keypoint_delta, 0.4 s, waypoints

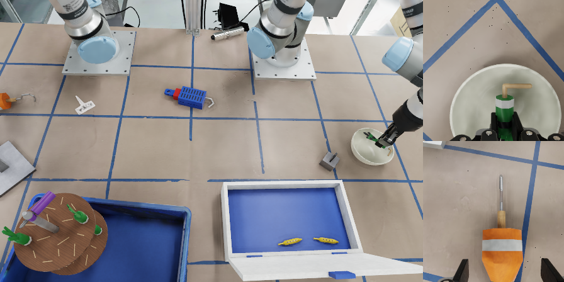R -700 736 580, 41 91 10, 23 0 -97, 78. L 584 726 436, 0 100 -1, -67 0 -74, 18. Camera 813, 5 86 50, 100 -6 0

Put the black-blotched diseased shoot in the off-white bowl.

R515533504499499505501499496 L499532502511500514487500488
